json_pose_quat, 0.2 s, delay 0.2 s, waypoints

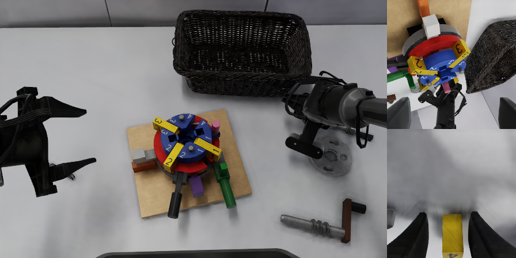R 417 -262 16, 44 -23 -87, 44 90 -1, 31. L 249 170 218, 44 -59 -68, 89 23 39, 65. Camera -9 9 698, 50 -1 -87, -1 -100 1
{"right": {"position": [0.417, -0.262, 0.016], "rotation": [0.249, 0.216, 0.942, -0.063], "gripper": 0.031}, "left": {"position": [0.249, 0.170, 0.218], "rotation": [0.395, 0.617, 0.677, -0.074], "gripper": 0.065}}

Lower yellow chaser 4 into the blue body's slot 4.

{"right": {"position": [0.422, -0.264, 0.019], "rotation": [0.256, 0.218, 0.940, -0.060]}, "left": {"position": [0.250, 0.170, 0.218], "rotation": [0.394, 0.615, 0.679, -0.075]}}
